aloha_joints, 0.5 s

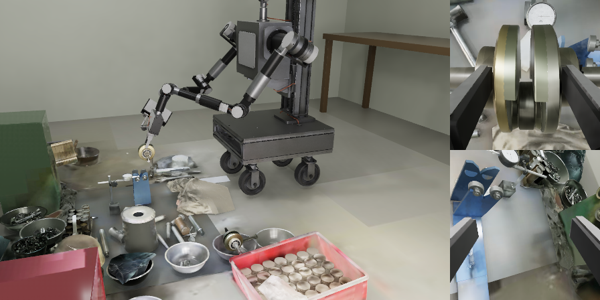R joints 128 -70 -127 -75 54 45 -66, 691 -124 362, 59 56 -58, 79 -25 56, 56. L joints -120 -105 125 -71 7 85 -34, 735 138 362, 40 -3 -92, -8 -100 -1, 40. Torso joints 114. Base. Camera 992 2008 1007, -32 -89 -34, -94 34 0
[-2.092, -1.831, 2.190, -1.244, 0.122, 1.476, -0.588, 0.49, 2.235, -1.225, -2.222, -1.311, 0.945, 0.792, -1.145, 0.69, 0.114, 0.000, 0.000, 0.000]

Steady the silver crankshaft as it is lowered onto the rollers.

[-2.220, -1.933, 2.322, -0.919, 0.070, 1.320, -0.754, 0.00, 2.368, -1.340, -2.345, -1.027, 1.123, 0.724, -1.465, 0.69, 0.114, 0.000, 0.000, -0.001]
